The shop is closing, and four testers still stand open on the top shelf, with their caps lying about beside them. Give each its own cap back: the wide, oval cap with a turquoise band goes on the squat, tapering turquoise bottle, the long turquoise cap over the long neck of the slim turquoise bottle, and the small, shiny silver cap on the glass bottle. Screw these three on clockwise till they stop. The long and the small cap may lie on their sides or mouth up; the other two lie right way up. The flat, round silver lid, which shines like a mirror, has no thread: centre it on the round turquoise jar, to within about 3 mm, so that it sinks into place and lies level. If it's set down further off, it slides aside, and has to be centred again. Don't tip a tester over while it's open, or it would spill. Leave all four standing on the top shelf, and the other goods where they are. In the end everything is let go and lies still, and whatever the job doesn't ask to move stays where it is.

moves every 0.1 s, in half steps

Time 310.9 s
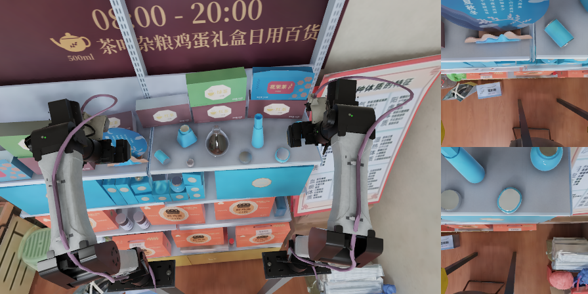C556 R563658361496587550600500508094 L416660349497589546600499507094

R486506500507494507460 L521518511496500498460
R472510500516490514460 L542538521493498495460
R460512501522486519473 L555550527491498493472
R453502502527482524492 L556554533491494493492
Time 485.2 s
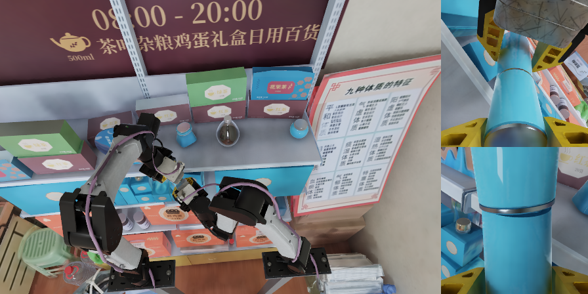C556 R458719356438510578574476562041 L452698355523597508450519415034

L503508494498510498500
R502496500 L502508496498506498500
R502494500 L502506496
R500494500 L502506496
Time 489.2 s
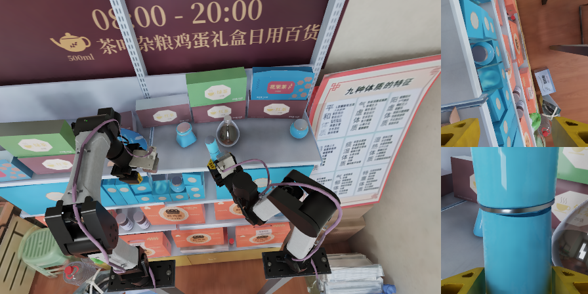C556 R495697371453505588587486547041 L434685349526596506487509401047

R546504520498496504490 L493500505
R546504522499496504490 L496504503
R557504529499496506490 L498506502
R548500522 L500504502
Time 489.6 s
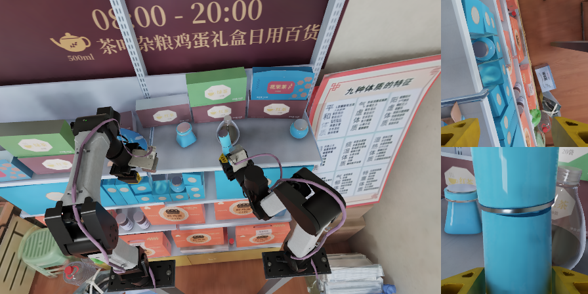C556 R505698378457506590589488544041 L433685349524597506488510401047

R541496523503496506490 L502504502
R539496527503494506490 L502504502
R550498537503494506490 L502504502
R540500531503496504490 L502504502
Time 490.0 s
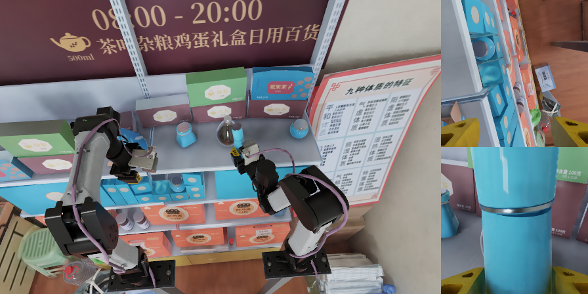C556 R515697383460505592591490540041 L433685349524597506488509401047

R532500536503494504490 L502504502
R529494544505492505490 L502504502
R539492555507494507490
R533494542507496505490
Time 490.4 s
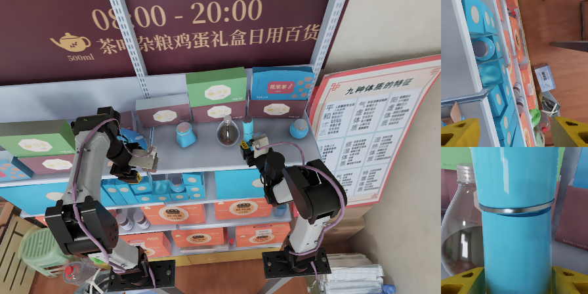C556 R522697390462505592592492538041 L433685349524597506488509401047

R531498540505494505490
R527500540505494505490
R529500544505494505490
R531502540506496503490
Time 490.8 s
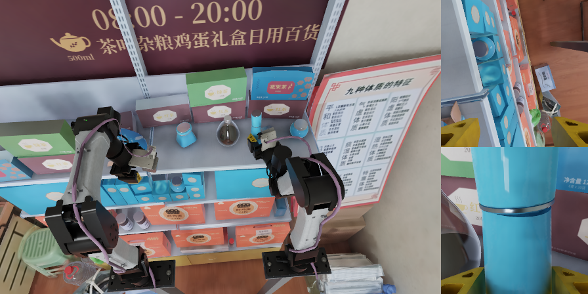C556 R531698398465503594593494535041 L433685349524597506488509401047

R517502524504494502490
R504512515504492501490
R497518508504492501490
R495526505504492501490
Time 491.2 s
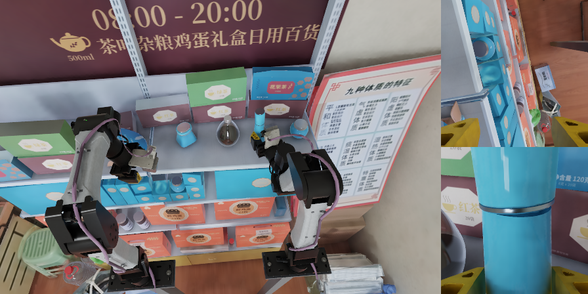C556 R533700401464503593593495536041 L433685349524597506488509401047

R496518503504494501490
R496510503506494501490
R496506501508494501490
R496510501506496501490
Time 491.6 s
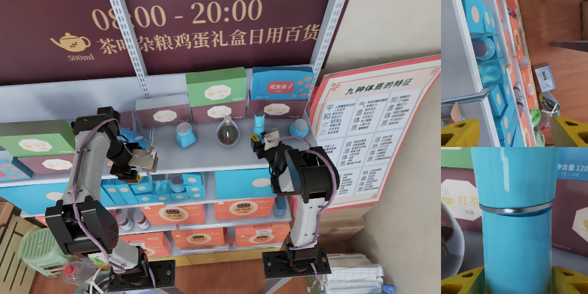C556 R533702401464502593593495536041 L433685349524597506488509401047

R496516501504496499490
R496514501504496499490
R496510501506496499490
R496506499506496499490
